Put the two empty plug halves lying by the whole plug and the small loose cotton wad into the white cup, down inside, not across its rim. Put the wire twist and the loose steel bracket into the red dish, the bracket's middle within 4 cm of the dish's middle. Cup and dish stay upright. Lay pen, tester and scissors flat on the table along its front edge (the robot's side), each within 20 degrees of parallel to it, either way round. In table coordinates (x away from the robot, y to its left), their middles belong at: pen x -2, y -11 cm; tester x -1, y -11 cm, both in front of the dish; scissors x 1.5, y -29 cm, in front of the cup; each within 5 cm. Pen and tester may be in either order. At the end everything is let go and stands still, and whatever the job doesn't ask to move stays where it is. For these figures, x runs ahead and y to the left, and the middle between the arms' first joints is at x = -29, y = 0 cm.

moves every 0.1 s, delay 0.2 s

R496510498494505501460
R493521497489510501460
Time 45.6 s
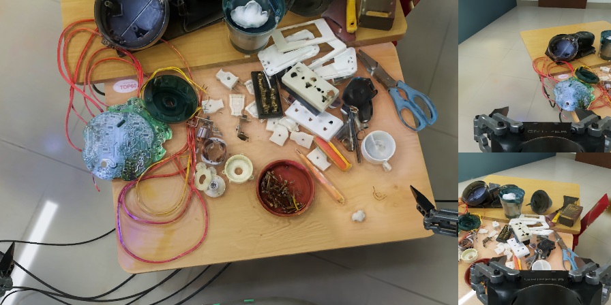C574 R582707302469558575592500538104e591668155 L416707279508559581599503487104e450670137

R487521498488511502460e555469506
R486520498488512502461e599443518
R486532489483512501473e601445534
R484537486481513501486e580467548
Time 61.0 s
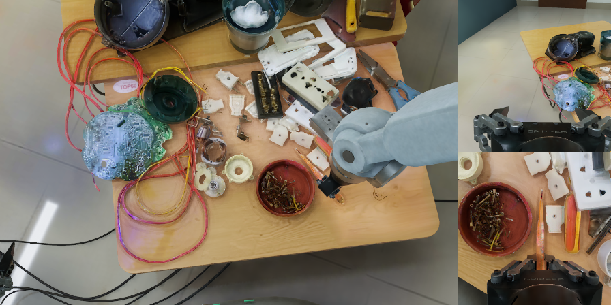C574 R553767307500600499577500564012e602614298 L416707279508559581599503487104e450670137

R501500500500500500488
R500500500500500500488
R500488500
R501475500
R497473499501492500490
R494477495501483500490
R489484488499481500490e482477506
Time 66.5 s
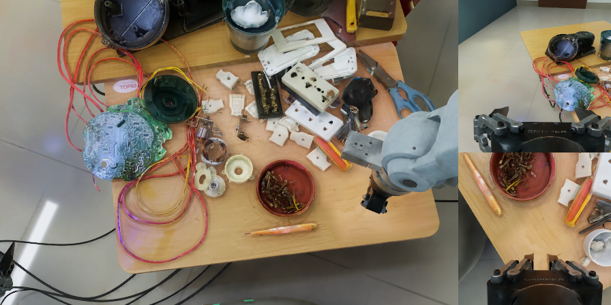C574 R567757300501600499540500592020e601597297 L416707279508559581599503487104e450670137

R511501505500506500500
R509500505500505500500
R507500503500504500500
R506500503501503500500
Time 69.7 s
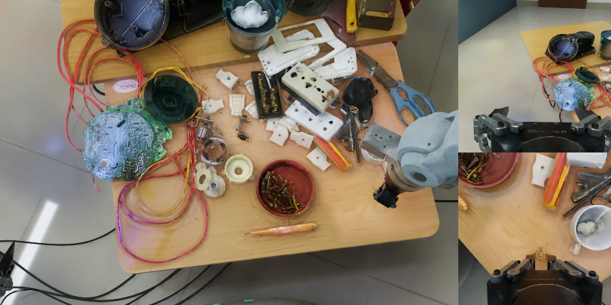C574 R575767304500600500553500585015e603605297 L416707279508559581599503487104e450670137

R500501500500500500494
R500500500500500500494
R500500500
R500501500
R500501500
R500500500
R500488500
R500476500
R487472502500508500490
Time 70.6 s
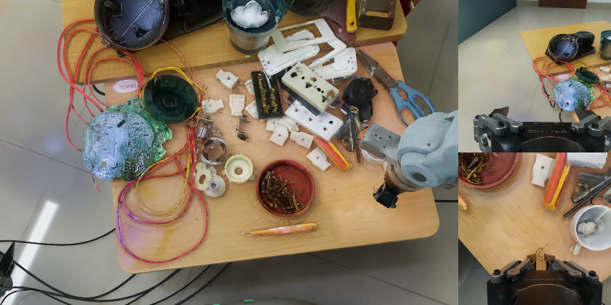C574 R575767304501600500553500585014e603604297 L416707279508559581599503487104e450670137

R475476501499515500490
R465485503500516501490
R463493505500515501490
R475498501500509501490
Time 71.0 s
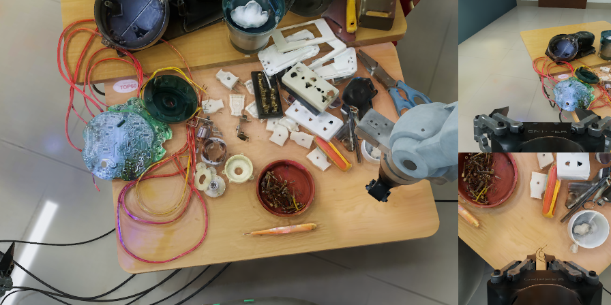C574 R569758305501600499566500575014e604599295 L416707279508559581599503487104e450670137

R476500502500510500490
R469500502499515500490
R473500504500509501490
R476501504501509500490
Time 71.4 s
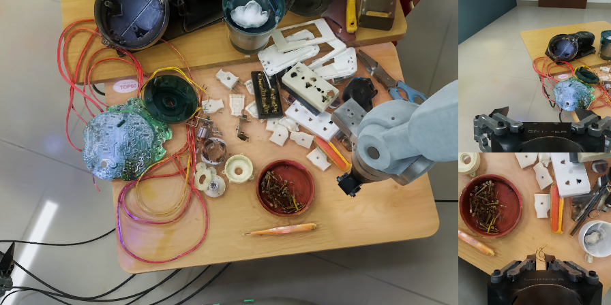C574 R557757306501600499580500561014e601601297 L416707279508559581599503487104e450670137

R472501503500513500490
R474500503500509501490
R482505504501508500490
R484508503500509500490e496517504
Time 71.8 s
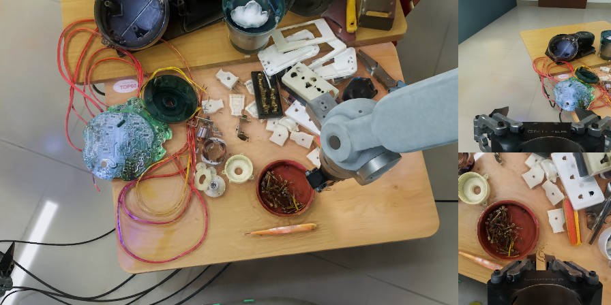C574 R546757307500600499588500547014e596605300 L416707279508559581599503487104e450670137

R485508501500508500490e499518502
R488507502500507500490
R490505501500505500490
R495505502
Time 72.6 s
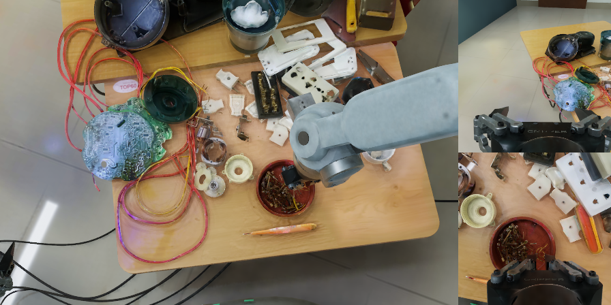C574 R538762308501600500594500533014e594614302 L416707279508559581599503487104e450670137

R500506500
R499504500
Re504504498
Re505502498
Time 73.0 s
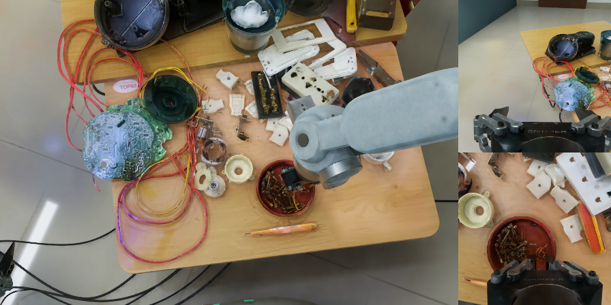C574 R538764308501600499595500533014e594617302 L416707279508559581599503487104e450670137

hold
hold
hold
R501499500500500500514
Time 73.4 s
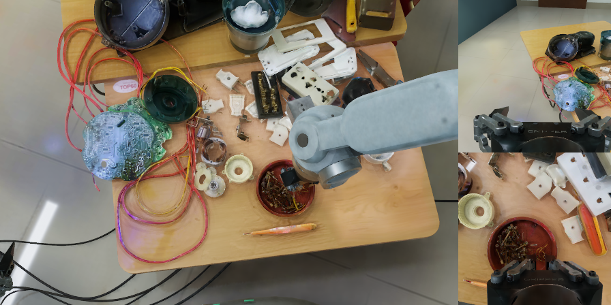C574 R538765308500600500595500533014e595618302 L416707279508559581599503487104e450670137

R501499500500500500509
R500499500500500500506
hold
hold
hold
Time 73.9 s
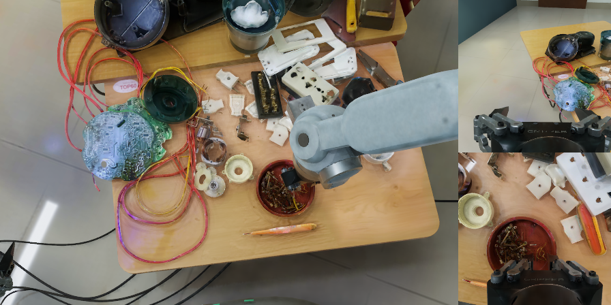C574 R538765308500600500595500533022e595617302 L416707279508559581599503487104e450670137

R500489500
R500478500
R490472511500507501500
R480471520500513501500e508499496
R475481529501514501500e503513499
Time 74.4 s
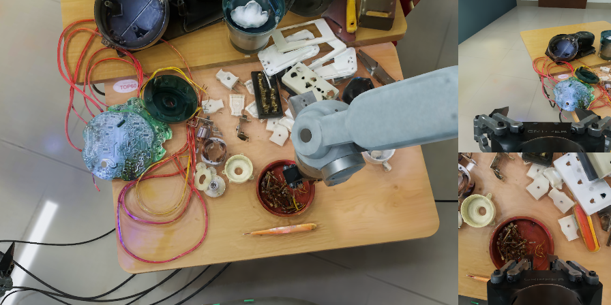C574 R538759308501600499595500530022e597615301 L416707279508559581599503487104e450670137

R473495527500513501500
R478501523500511500500
R478501526501511500500e493527502
R477501527500512500500e495534500
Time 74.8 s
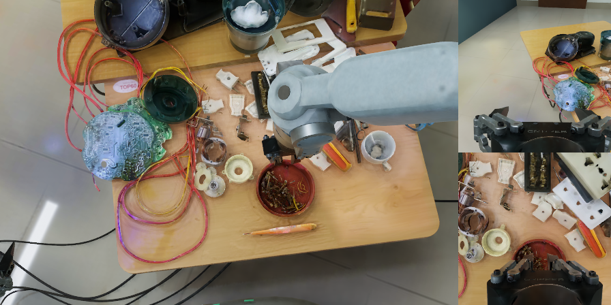C574 R529752318500600499599500512022e596618301 L416707279508559581599503487104e450670137

R477502522499511501500
R478502524500511501500
R481502523501511500500e489528499
R483502520500509500500e493532497
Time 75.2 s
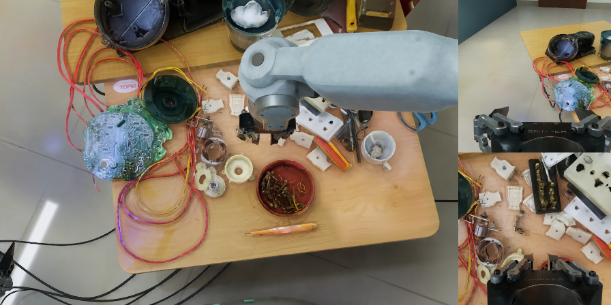C574 R519752327500600498600500497022e591627302 L416707279508559581599503487104e450670137

R484504513499507501500
R492502508500504501500
R495504506500505500500e499521495
R495507505500506500500e499528493
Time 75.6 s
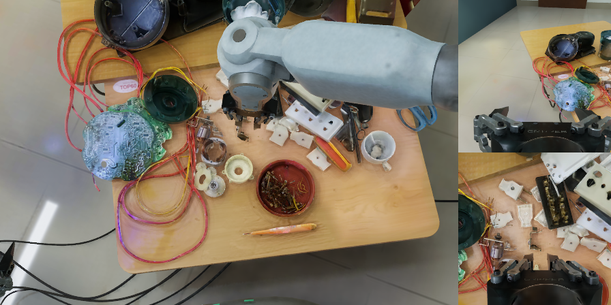C574 R513752334499600499599500486022e587636302 L416707279508559581599503487104e450670137

R492509503499506501500
R494506504499505500500
R496505504500504500500e497520494
R497505504500503500500e499524491
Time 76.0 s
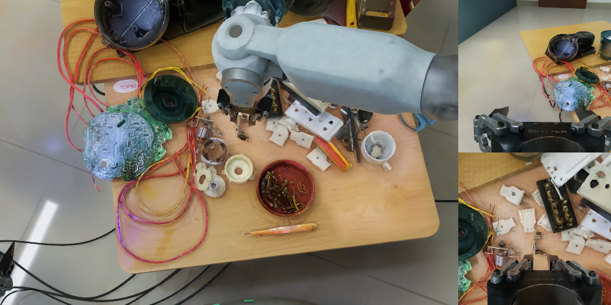C574 R511754337499600499598500480022e586642301 L416707279508559581599503487104e450670137

R495507500499504501500
R495505503499504500500
R497504502
R499502501e500513494
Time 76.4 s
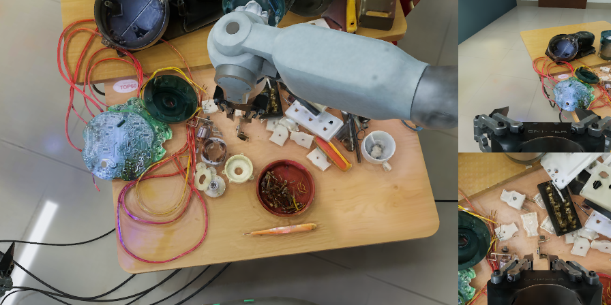C574 R510756339500600499597500475022e585648299 L416707279508559581599503487104e450670137

R500502499e502512494
R498503497
hold
hold
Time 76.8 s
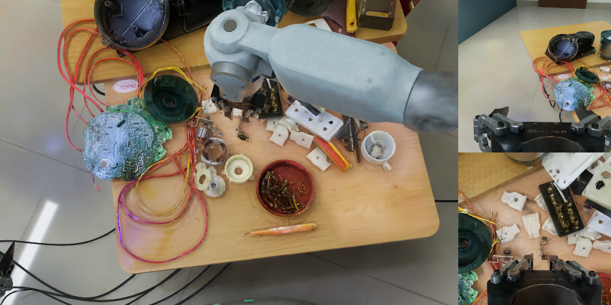C574 R509756339500600499597500474022e584651298 L416707279508559581599503487104e450670137

hold
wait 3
R501506499501495501494
R501511498501489501494
R503510496500493499495
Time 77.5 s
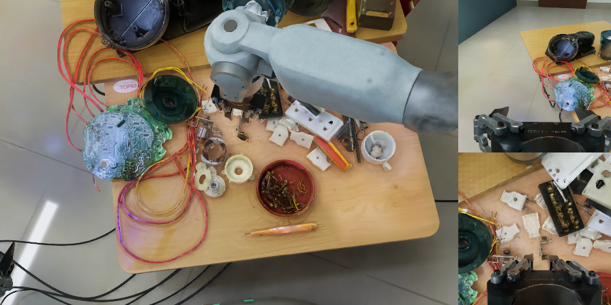C574 R509757339499600499597500475021e584652298 L416707279508559581599503487104e450670137

R502508498e499511495
R500508500e499514494
R500510498
R501507499
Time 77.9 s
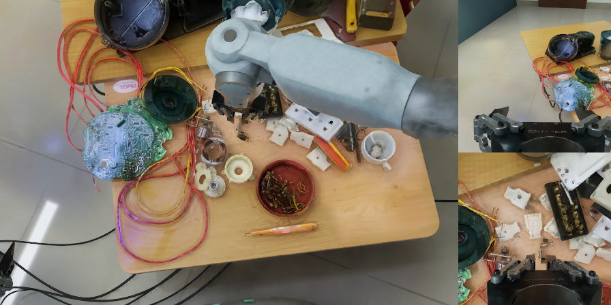C574 R509760339500600500599500483016e584654297 L416707279508559581599503487104e450670137

R500506500
R500506500
R500507499
R501506499
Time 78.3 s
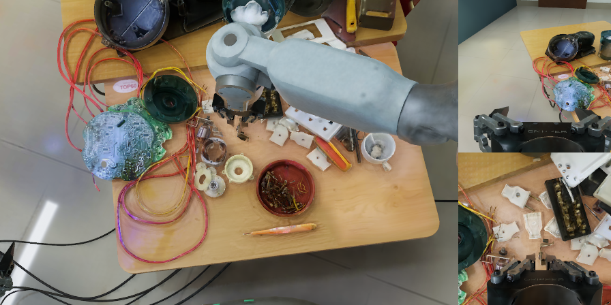C574 R509763339500600500598500483016e583656296 L416707279508559581599503487104e450670137

R501503499e500506497
Re501505497
hold
hold
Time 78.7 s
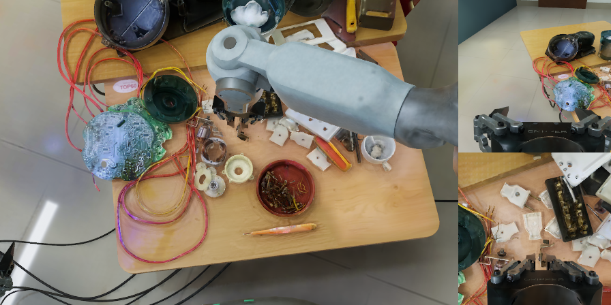C574 R509765339500600500598500483016e583658295 L416707279508559581599503487104e450670137

hold
R501500500500500500484
R501500500500500500484
R500500500500500500492
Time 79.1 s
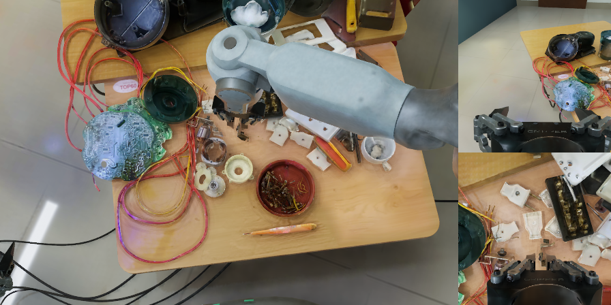C574 R509765338500600500598500483012e583658295 L416707279508559581599503487104e450670137

R500500500500499500495
R500500500500500500495
R500500500500500500495
R500488500
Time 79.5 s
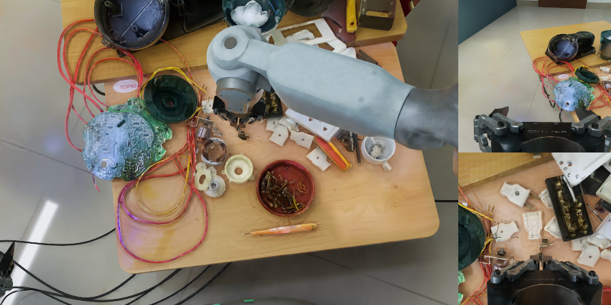C574 R509765338500600500599500483005e583658295 L416707279508559581599503487104e450670137

R500475500
R501467500500492501495
R504467496501483501495
R512476487501481500495
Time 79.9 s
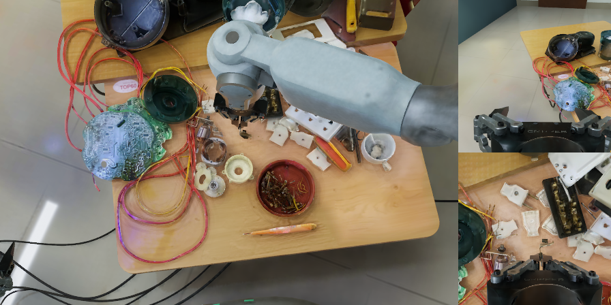C574 R510759338500600499599500485005e585656295 L416707279508559581599503487104e450670137

R516484479500480500495
R519492475500480500495
R518496476501480501495
R519498474500480501495e524477497
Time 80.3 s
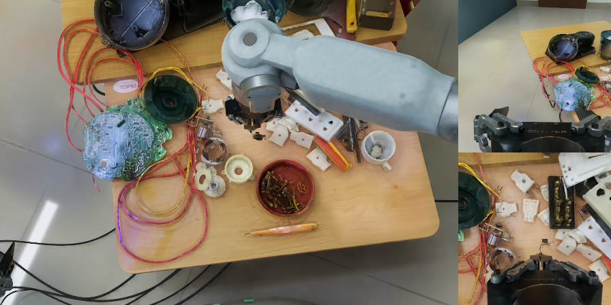C574 R516751332500600499599500512005e595650295 L416707279508559581599503487104e450670137

R519499473499480500495e521473499
R522498476500480499495
R521499474500480500495
R520504474500480500495
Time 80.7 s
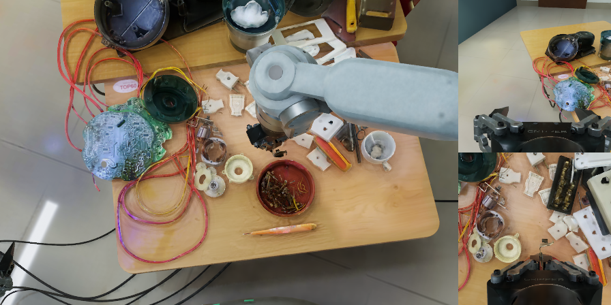C574 R524751322500600499591500540005e604642293 L416707279508559581599503487104e450670137

R520506479501482499495
R514505485500489499495
R508509491499491500495e493483507
R504513496500490500495e488487509
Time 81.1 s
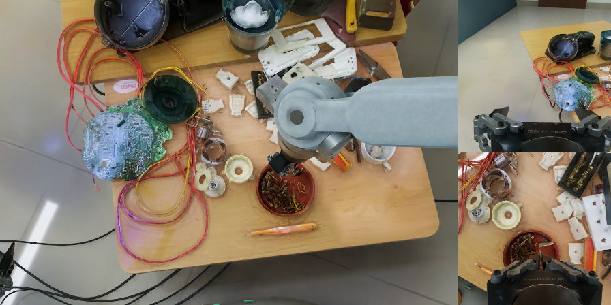C574 R532753313500600500578500562005e607629295 L416707279508559581599503487104e450670137

R506514498500491499495
R504511498500493500495
R503508498500495500495e488489507
R502507497e484485510
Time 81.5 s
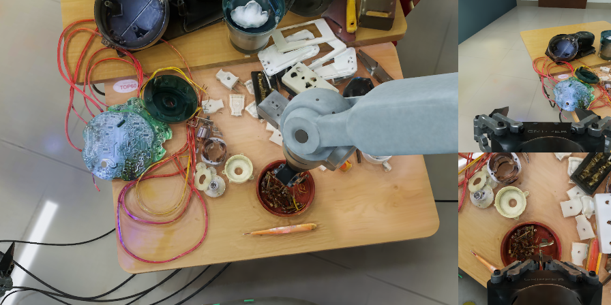C574 R533758311500600499569501572005e604625297 L416707279508559581599503487104e450670137

R502505504
R502505503
R500505501e485490508
R500506500e480487510
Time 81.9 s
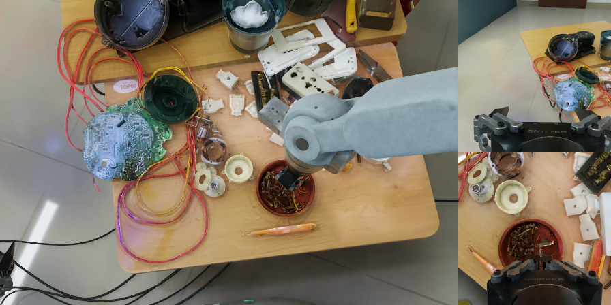C574 R534760310500600499567501575005e600622299 L416707279508559581599503487104e450670137

R502505504
R502503503
Re494496503
Re494496502
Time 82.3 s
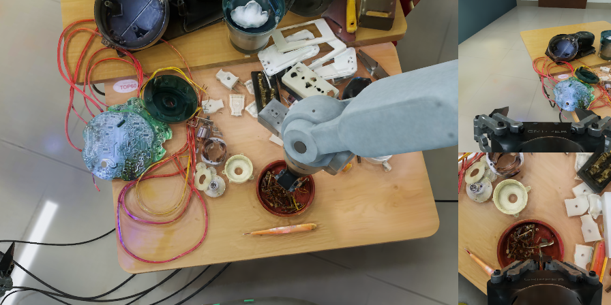C574 R534763310500600499567501575005e596619301 L416707279508559581599503487104e450670137

hold
hold
hold
hold
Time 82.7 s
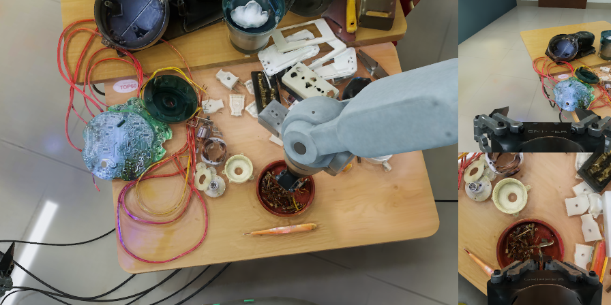C574 R534763310500600499567501575005e595619302 L416707279508559581599503487104e450670137

hold
hold
hold
R500500501500500500514
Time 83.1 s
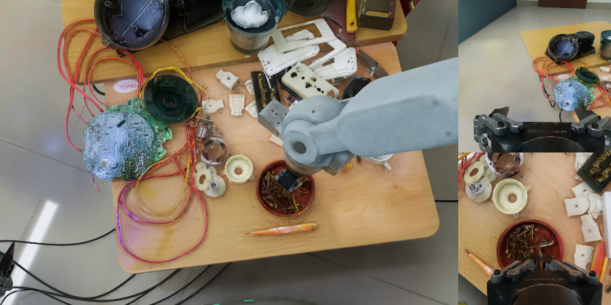C574 R534763310500600499567501575005e594618302 L416707279508559581599503487104e450670137

R500500500500500500512
R500500500500500499509
hold
hold
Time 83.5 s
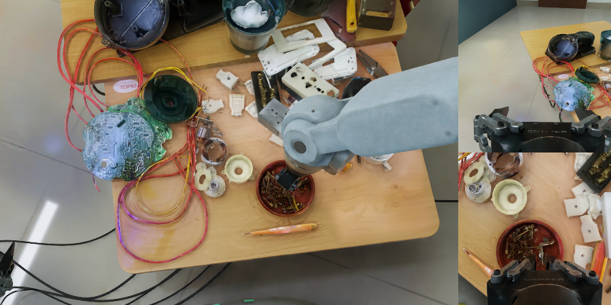C574 R534763310500600499567501574015e594618302 L416707279508559581599503487104e450670137

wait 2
R501489501
R500478500
R491475510501508501500
R484477519502516502500e487478504
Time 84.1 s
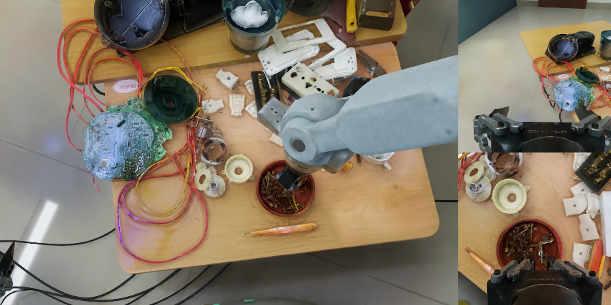C574 R534760310501600499567500574016e594617302 L416707279508559581599503487104e450670137

R480486529503518502500e478484507
R482494534504517500500
R488500523502511500500
R485501521501511500500
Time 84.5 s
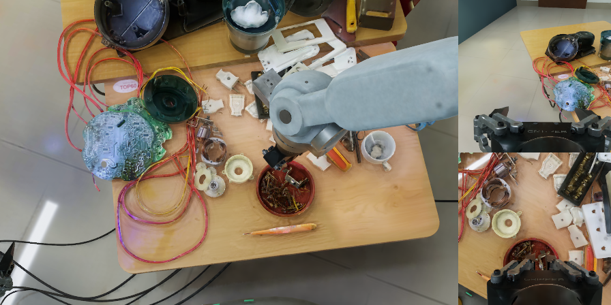C574 R528753318499600501582500558016e590610303 L416707279508559581599503487104e450670137

R482501525501516500500
R484500522502511501500
R486501522502511501500
R483502525502516501500
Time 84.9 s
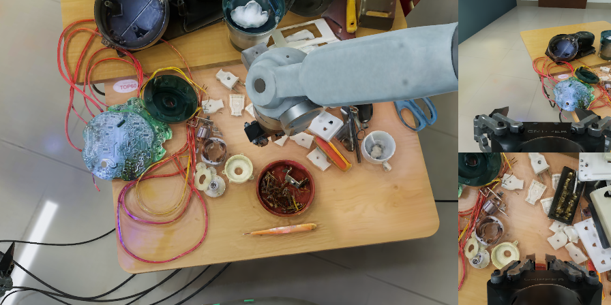C574 R522752328499600504591499542016e584613305 L416707279508559581599503487104e450670137

R485501521502512501500e497520501
R488502519501510500500e502526499
R486504517500512501500
R484503517501511501500
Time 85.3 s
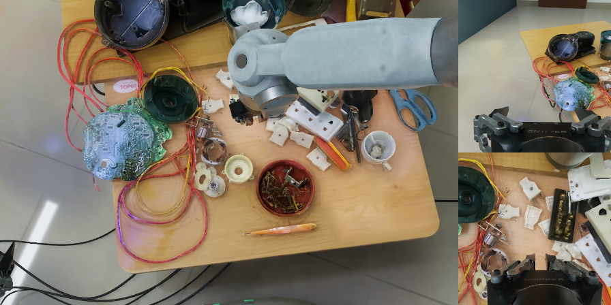C574 R516752337500600507597499525016e581618306 L416707279508559581599503487104e450670137

R491502513501508500500e501523498
R494505508501507501500e507529495
R494510504500507502500
R494509504500506501500
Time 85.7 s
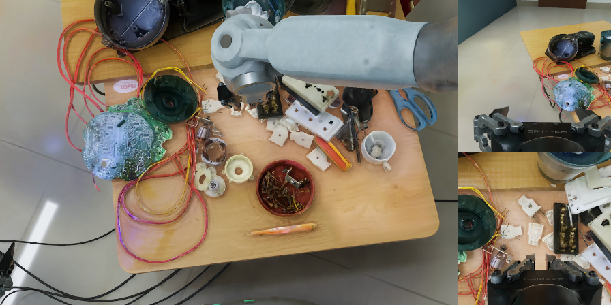C574 R511753344500600509599499512016e580626306 L416707279508559581599503487104e450670137

R495506504500505500500e501523495
R497506503500504500500e505527494
R496507500499505501500
R497506502500504500500
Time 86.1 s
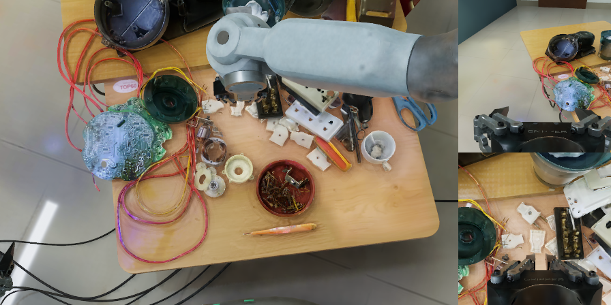C574 R510755346500600510600499504016e580634304 L416707279508559581599503487104e450670137

R496505502500504500500e500518495
R497505500e503521493
R498504498
R500502499
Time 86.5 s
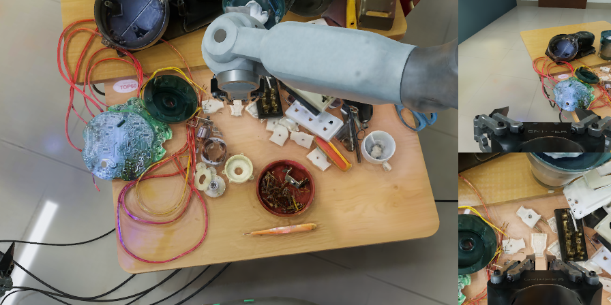C574 R509757348501599510600499499016e580640303 L416707279508559581599503487104e450670137

hold
R501501498
R501501498
hold
hold
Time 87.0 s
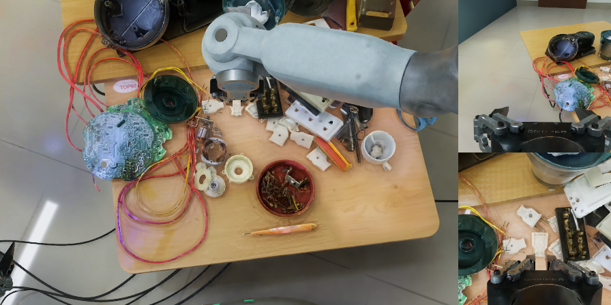C574 R508757347500600510600500498016e581643302 L416707279508559581599503487104e450670137

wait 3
R499508498500502500511
R498513497500503500511
R498511497500502501507e501517494
R500509501e502518493
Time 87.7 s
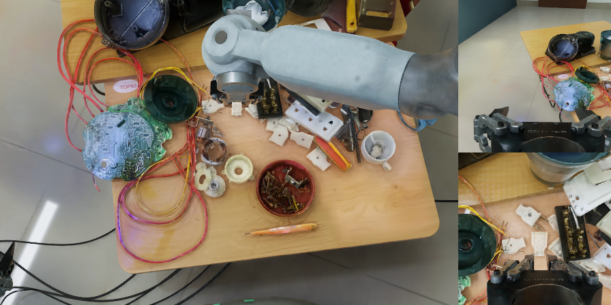C574 R508759347501600509600500496022e581644302 L416707279508559581599503487104e450670137

R501510500
R500509501
R498506502
R499506502
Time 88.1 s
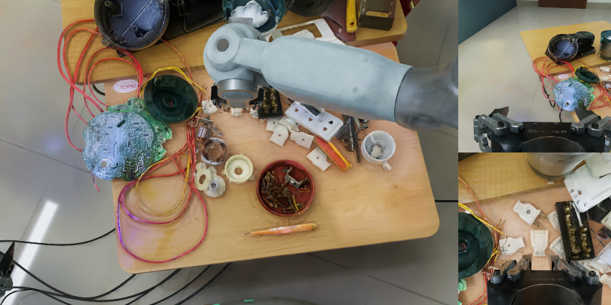C574 R508763346500600509600500495026e581649300 L416707279508559581599503487104e450670137

R501507501e499511496
R500507500e499512495
R500506499
R500503501
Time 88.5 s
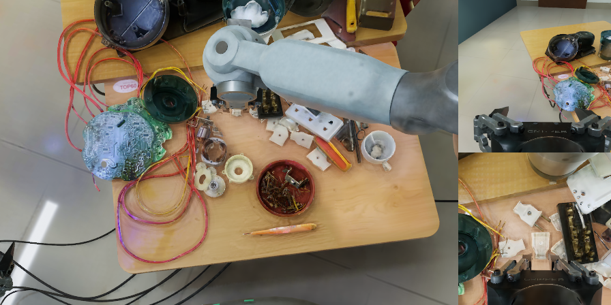C574 R508766347500600510600501495026e580651299 L416707279508559581599503487104e450670137

hold
hold
hold
hold
